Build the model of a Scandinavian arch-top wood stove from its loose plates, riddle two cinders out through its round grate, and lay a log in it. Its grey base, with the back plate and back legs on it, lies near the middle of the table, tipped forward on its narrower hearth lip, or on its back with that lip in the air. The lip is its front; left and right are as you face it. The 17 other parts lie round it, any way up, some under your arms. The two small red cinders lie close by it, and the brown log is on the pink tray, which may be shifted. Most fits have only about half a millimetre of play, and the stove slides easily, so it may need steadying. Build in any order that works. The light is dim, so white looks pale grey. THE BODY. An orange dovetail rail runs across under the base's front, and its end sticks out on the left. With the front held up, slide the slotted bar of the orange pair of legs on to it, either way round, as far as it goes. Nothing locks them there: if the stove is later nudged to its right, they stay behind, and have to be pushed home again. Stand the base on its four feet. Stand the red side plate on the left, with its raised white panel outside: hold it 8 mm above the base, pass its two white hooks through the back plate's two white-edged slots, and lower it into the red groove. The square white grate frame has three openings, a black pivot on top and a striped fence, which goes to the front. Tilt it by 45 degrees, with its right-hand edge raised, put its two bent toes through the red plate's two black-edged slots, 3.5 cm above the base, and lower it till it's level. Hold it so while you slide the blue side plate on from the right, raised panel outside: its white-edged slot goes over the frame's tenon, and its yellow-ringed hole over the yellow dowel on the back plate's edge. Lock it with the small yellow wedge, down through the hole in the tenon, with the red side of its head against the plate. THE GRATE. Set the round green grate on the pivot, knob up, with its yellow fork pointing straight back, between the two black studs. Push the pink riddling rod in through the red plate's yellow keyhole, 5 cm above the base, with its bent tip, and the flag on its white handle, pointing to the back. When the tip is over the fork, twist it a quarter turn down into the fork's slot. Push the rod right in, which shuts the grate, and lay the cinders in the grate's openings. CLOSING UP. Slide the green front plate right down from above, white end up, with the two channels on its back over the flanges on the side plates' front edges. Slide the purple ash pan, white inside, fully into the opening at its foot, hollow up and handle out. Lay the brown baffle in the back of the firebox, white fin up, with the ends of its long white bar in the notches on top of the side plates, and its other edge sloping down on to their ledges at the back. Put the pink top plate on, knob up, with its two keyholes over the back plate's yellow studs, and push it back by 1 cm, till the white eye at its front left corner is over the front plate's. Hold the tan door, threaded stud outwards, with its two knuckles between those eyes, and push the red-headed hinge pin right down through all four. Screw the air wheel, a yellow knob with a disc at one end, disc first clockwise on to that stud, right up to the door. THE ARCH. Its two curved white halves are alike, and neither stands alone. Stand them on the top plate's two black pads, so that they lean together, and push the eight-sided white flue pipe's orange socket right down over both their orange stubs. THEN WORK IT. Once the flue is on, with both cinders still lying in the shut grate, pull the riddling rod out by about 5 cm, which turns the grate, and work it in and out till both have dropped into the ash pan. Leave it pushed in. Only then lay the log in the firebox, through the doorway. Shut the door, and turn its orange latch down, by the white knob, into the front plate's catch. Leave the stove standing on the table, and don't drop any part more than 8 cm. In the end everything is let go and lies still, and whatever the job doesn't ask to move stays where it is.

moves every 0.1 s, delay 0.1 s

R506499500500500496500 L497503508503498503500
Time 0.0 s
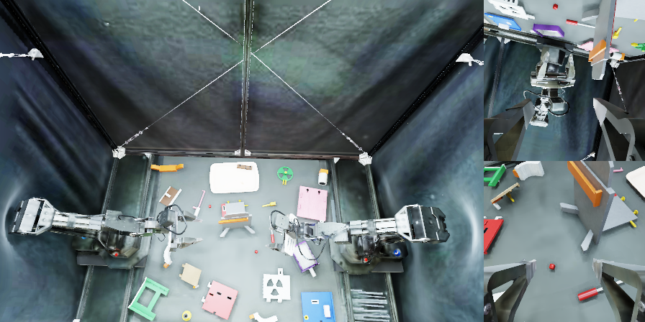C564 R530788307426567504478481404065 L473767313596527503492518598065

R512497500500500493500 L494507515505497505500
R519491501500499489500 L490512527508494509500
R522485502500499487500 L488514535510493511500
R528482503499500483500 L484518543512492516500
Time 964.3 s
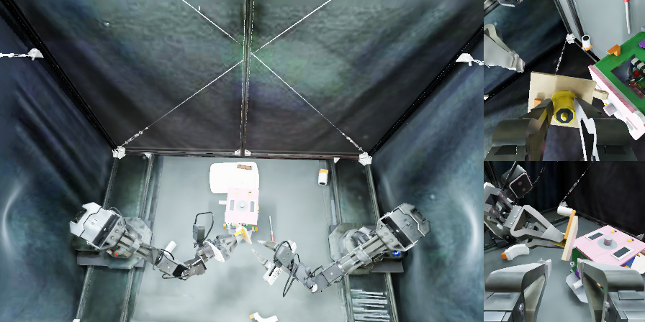C564 R516758294419530551447499415029 L507766307581516557457582537021

R512526509511478491500 L498502499483499496490
R513527508511479490500 L497503500479499495490
R513528509511479489500 L497503500475498494490
R513531509511480487500 L496503501474497494490
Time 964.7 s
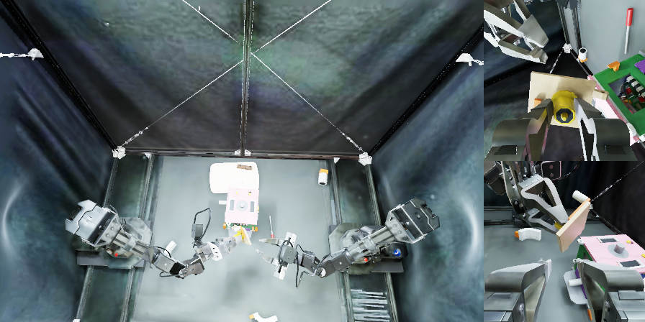C564 R519765295410531530474517405029 L506766304582524552463592515021

R514532510511481486500 L496503503474496494490
R515532510511481486500 L496504503474495494490
R515532509511481485500 L496504503474495494490
R515532510511483483500 L496504503474495495490
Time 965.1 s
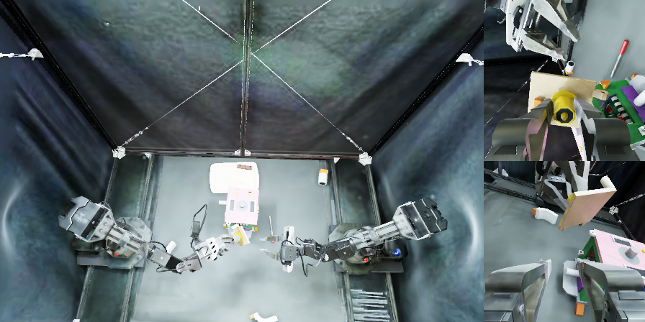C564 R523774297409541511504534406029 L505766302582533546472594483021

R515532509511484483500 L496504503473495495490
R514531508510484482500 L496504503473494495490
R514530509510485482500 L496505503473494495490
R513528509510485481500 L496505502474494495490
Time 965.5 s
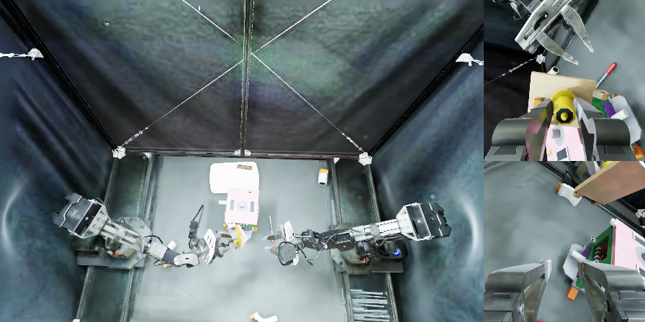C564 R528784299418558499533546417029 L504766301582541539480585451021

R510525507510485482500 L497505502474493495490
R509524507509486481500 L497504501474493496490
R508523506509486481500 L497504502474493496490
R508522506509486481500 L496505502473493496490
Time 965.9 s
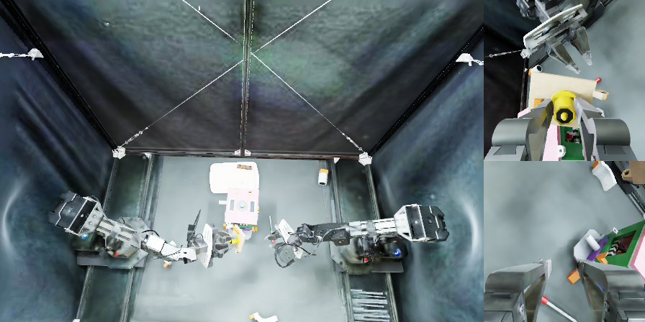C564 R532791301432573494557548433029 L503766299583546532489569429021

R508522505509487482500 L496505502473492496490
R508520504509487482500 L497505501473492497490
R508520503509486481500 L497504500473492496490
R508519503509486481500 L497504501473492496490
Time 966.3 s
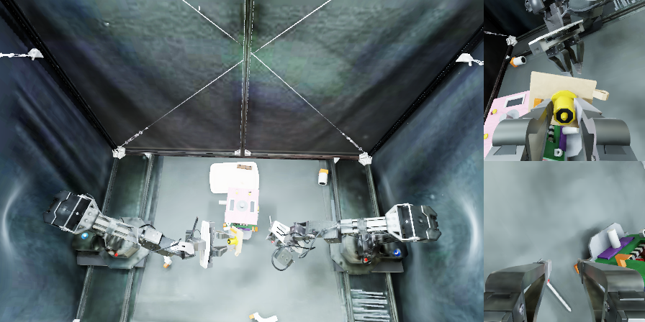C564 R537798304453588495581540457029 L502765298583551522500539408021

R507519502509486481500 L497504500473492497490
R507518501509486482500 L497505501473491497490
R507518498509486482500 L497505501472490497490
R507517496510485482500 L497504500472491498490
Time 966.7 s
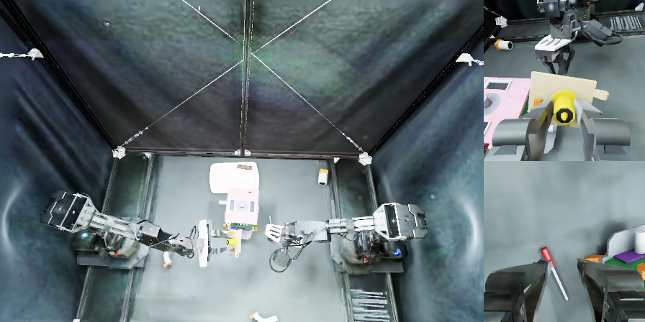C564 R540804308474596502594526479029 L501765297584553514511508401021

R507517496510485481500 L497504500472491498490
R507515495508487484500 L497504500472491498490
R507513495507490486500 L497504500472490498490
R506511494505492489500 L498503501472490498490
